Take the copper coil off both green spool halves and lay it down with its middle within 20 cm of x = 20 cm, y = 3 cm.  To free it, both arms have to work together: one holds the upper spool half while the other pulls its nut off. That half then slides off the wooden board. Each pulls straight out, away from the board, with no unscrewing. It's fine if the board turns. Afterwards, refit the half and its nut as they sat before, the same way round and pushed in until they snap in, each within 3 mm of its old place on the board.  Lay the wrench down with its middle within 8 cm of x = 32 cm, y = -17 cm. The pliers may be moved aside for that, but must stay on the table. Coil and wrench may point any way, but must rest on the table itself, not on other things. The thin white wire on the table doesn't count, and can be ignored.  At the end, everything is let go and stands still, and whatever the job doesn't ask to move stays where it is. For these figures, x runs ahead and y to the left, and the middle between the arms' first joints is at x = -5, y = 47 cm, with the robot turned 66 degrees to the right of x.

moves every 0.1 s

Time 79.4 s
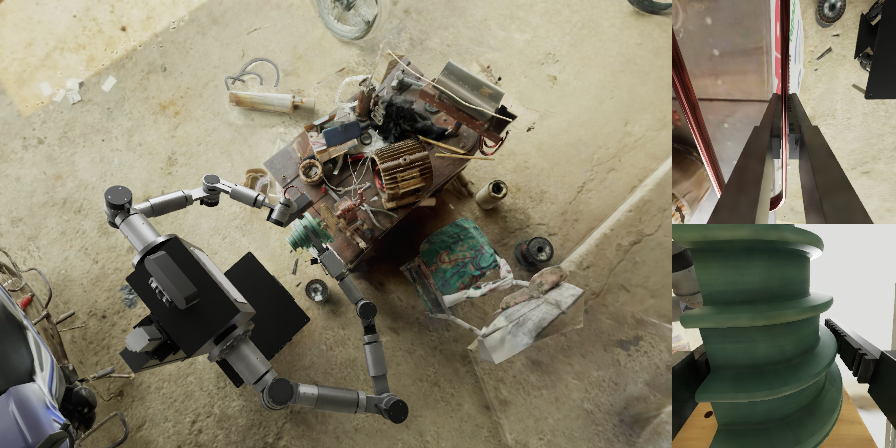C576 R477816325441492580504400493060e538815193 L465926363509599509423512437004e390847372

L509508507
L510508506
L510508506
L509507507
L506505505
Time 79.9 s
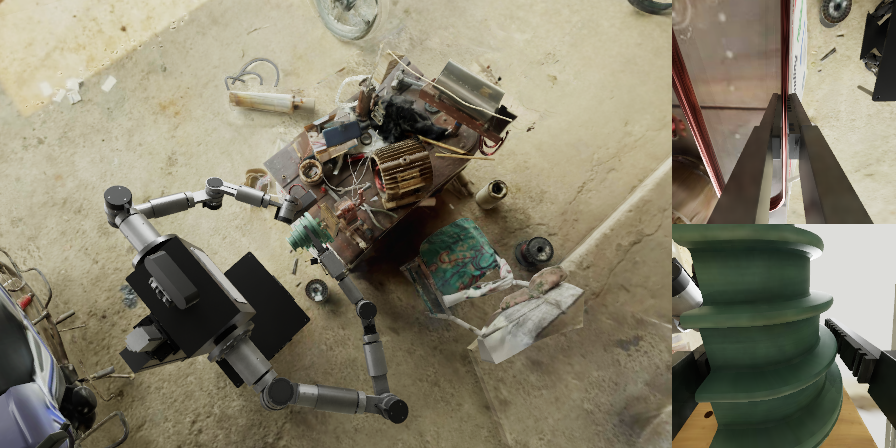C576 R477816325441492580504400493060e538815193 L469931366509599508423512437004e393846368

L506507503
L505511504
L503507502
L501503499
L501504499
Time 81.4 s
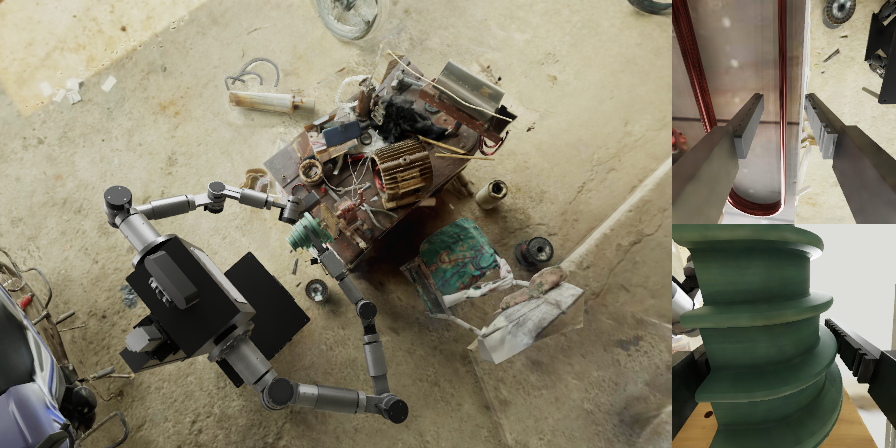C576 R477816325441492580504400493060e538815193 L472934367510599508423513438031e395845365

hold
L498495499
L495489499
L493488500
L493488500
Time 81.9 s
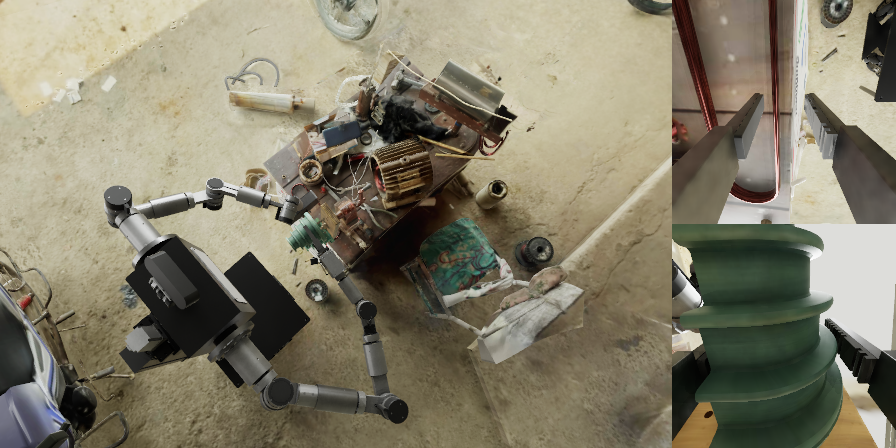C576 R477816325441492580504400493060e538815193 L470931366509599508423512438031e393846368

L493488500
L493487500
L493487500
L495490500
L498496501
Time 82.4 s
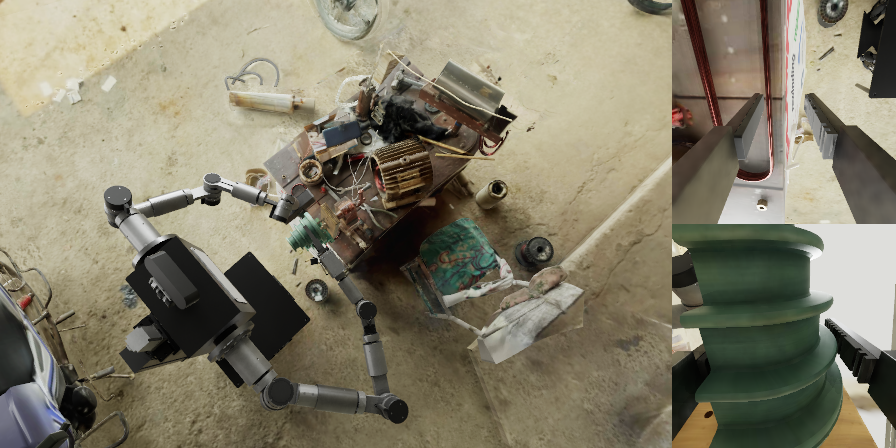C576 R477816325441492580504400493060e538815193 L467925365509599508423512438031e391846373

hold
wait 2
L500500498499500500500e500500500
L500502491495501500500e498503499
L500503482491502499500e495507499
L500504474487502498500e492511499
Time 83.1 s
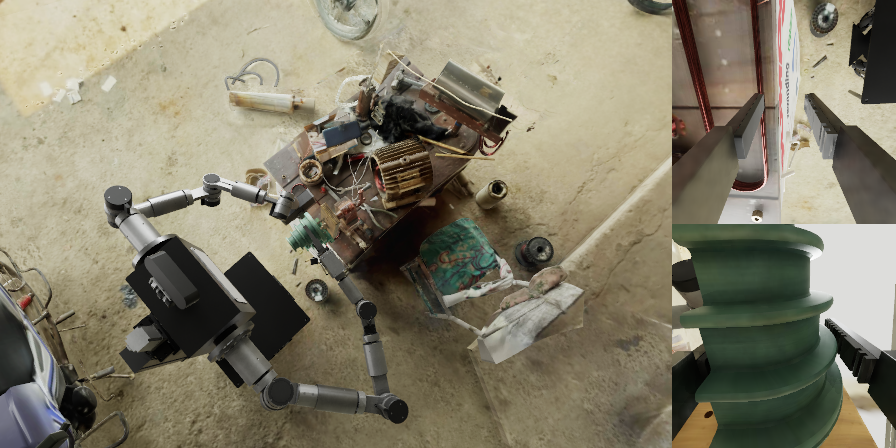C576 R477816325441492580504400493060e538815193 L467925361510599499422508438031e390848372

L501504467483503496500e489514498
L503502462480503495500e487517497
L504499460478502493500e485519495
L506494460476501491500e481522494
L507489464475500488500e479523493
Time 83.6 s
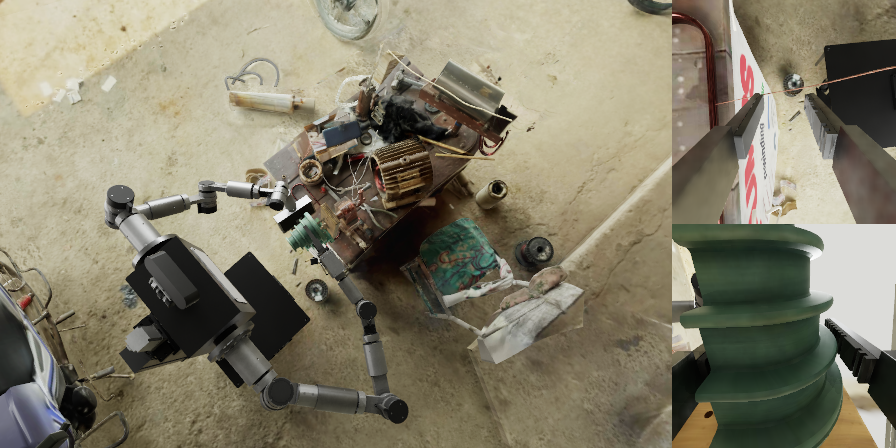C576 R477816325441492580504400493060e538815193 L469925342520591464419495442031e383856370

L510484470474498486500e477524491
L511480480475495484500e475524489
L512477491476492482500e473525487
L511477504478489481500e472524486
L509478518480486481500e471522484
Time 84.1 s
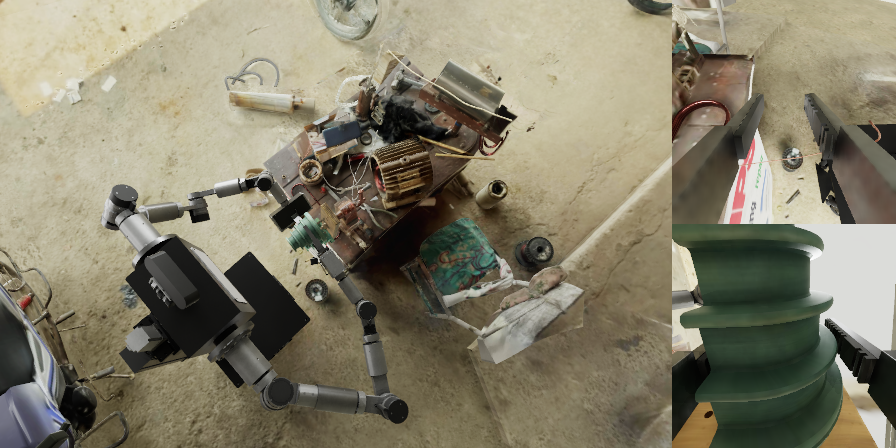C576 R477816325441492580504400493060e538815193 L476912336554552433425494435031e368870364

L505481532482483481500e470521482
L499487544485480482500e469519481
L491494555488477484500e468518480
L483500563491475486500e469516479
L474507568494474488500e470513479
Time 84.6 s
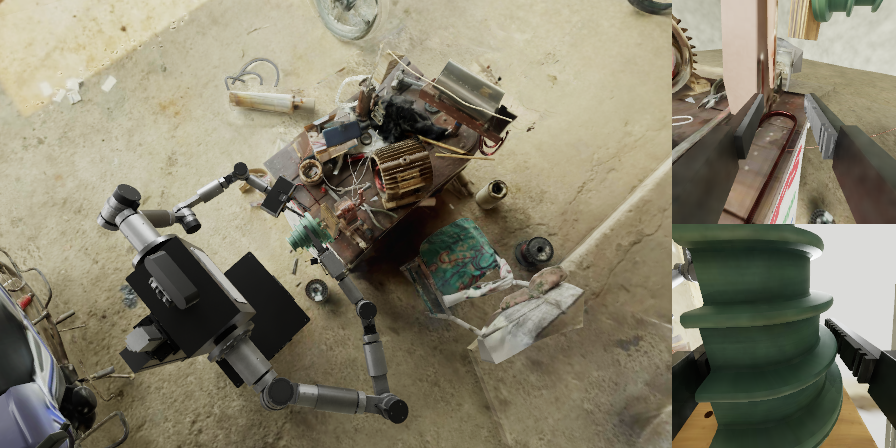C576 R477816325441492580504400493060e538815193 L473907363588515455455496411031e353879354

L466513569496474491500e471511479
L459517567498474494500e473509480
L454520563500475496500e475507480
L451522557500478498500e478505483
L451521549501480500500e481503485
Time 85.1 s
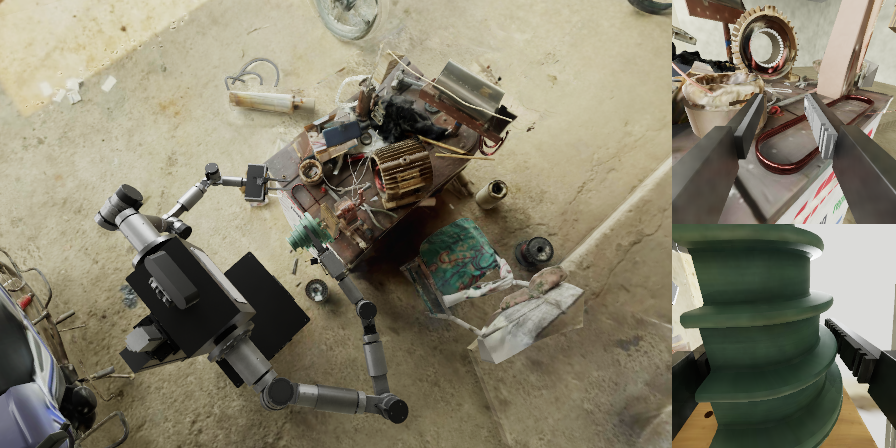C576 R477816325441492580504400493060e538815193 L453915394600506494494497400031e340882345

L455519540502483501500e483502486
L461517531501486501500e487501490
L470512522501490501500e491501493
L482507512501494501500e495500496
L493503504e498500499
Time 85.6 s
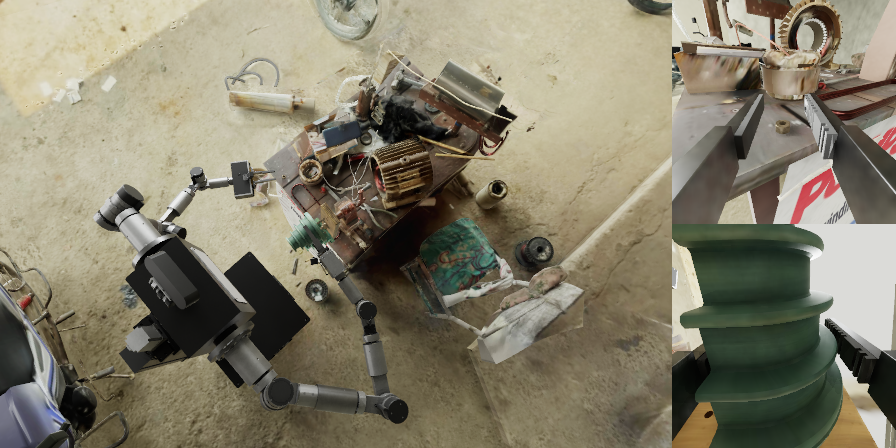C576 R477816325441492580504400493060e538815193 L435923409598507517517500402031e334883339

hold
hold
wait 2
R501500500 L504504501
R502500501 L509508502
R503500501 L511509503
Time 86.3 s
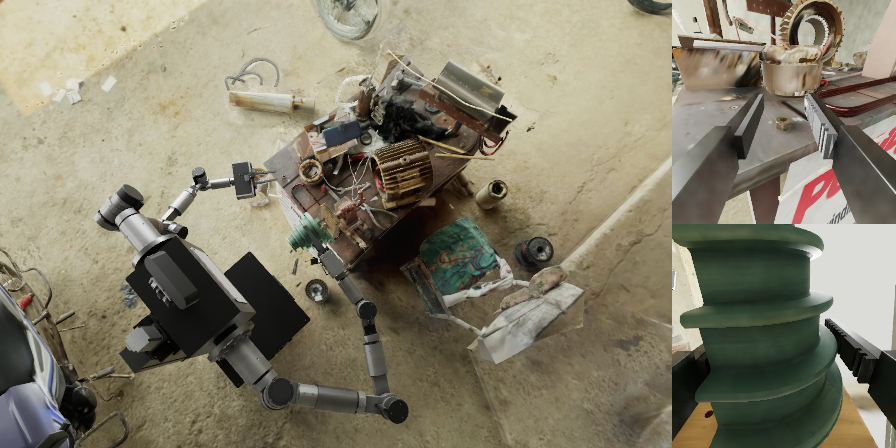C576 R477816325441492580504400493060e538815193 L437925409598507518518500402031e336883341

R503500501 L510508503
R502500501 L510507502
R502500501 L509507502
L507505502
R502500501 L506504502
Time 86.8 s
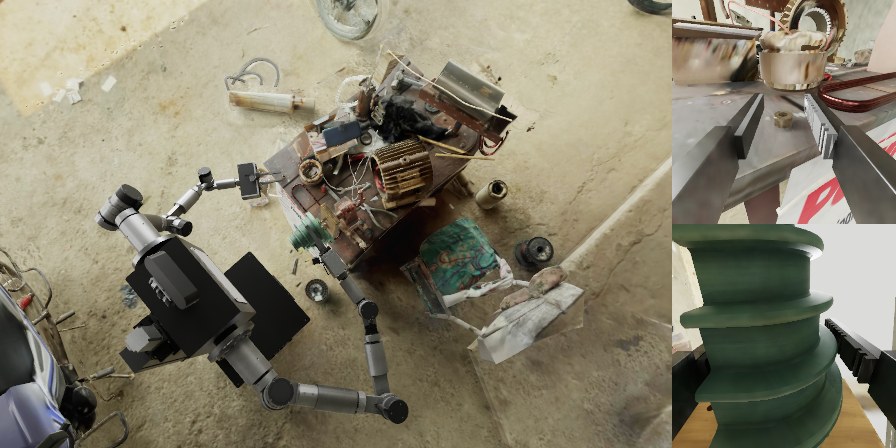C576 R478817325441492580504400493060e538815193 L441929410598507518518500402031e340883345

R502500501 L506505502
R502500502 L506505502
R502499502 L505504502
R502499501 L505503501
R502500501 L505503501
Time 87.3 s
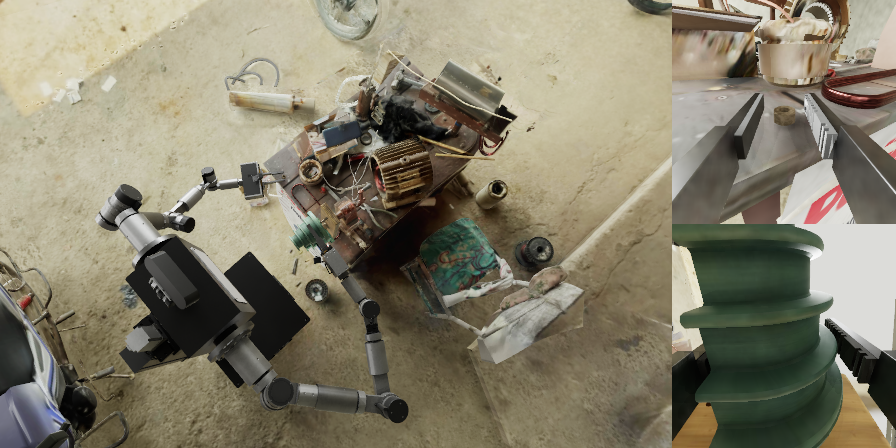C576 R480817326441492581504400493060e538815193 L444932411598508518518500402031e343882348

L504503501
R501500501 L503502501
L502501501
R502500501 L502501501
R503500502 L501502500
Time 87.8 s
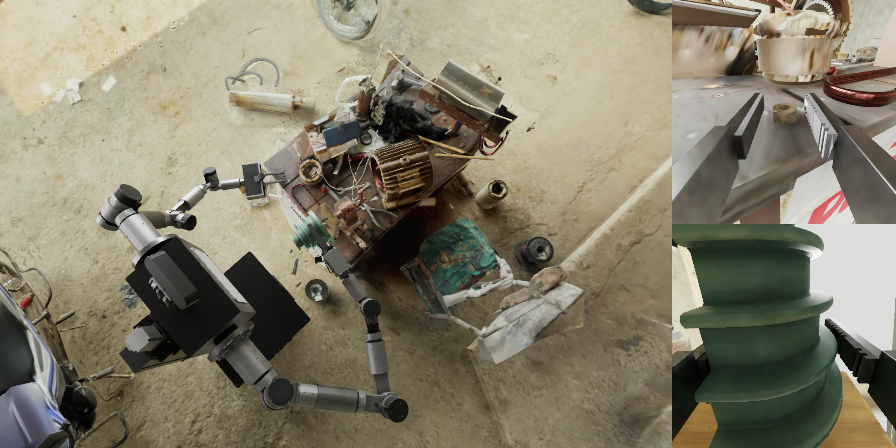C576 R480817326441492581504400493060e538816193 L446933411598508518518500402031e344882350

R503500502 L501502500
R502500501 L501501501
R502499501 L501501501
R502499502 L501502500
R502500502
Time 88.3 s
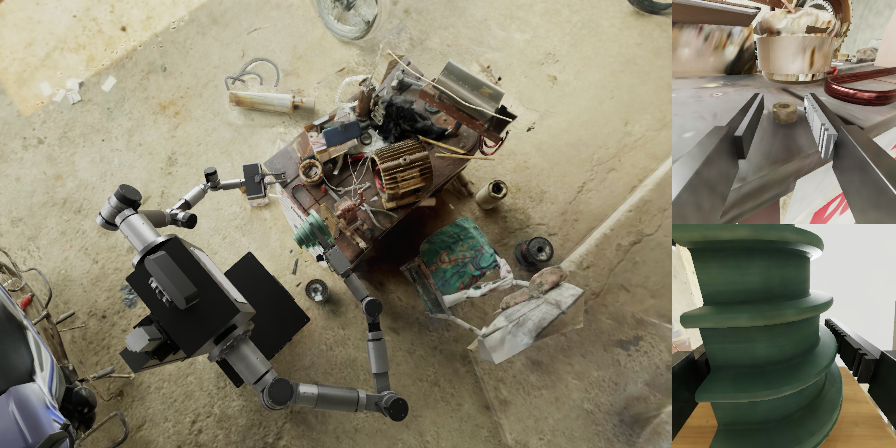C576 R482817327441492581504400493060e538816194 L446934411598507518518500402031e345882351

L501500500
R501500501 L500501501
R502500501
R502499501 L500501500
R502499502
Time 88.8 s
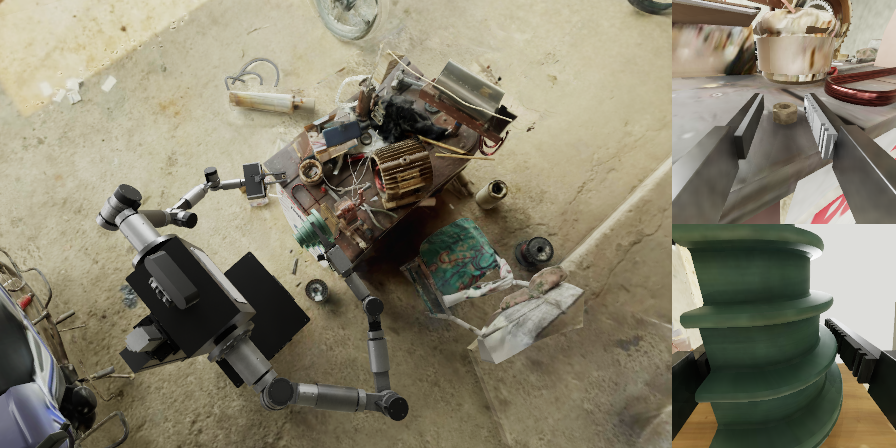C576 R482817328441492581504400493060e538816195 L446934411598507518518500402031e345881351

R502500502
R502500501 L500502500
R502500501
hold
hold
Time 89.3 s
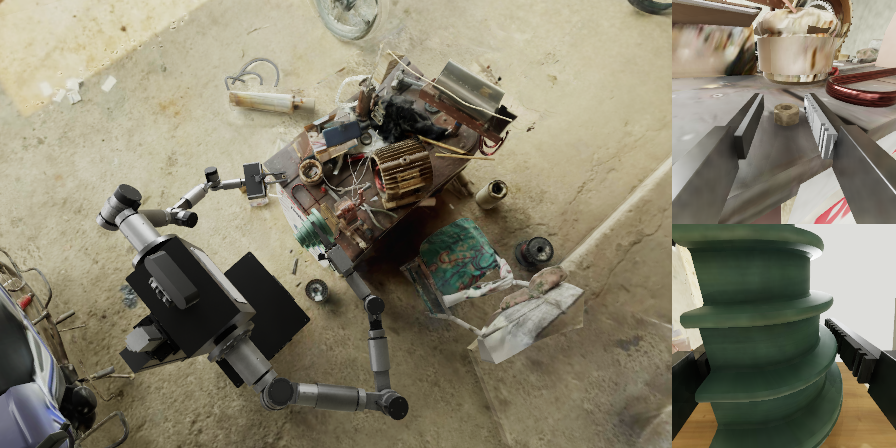C576 R483817328441492580504400493060e538816195 L447934412598507518518500402031e345881352

hold
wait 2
R501500503 L500500500500500499469
R503500505 L500500500500500500469
R505499505 L500499501500500500479
R506500505 L500501500500500500483
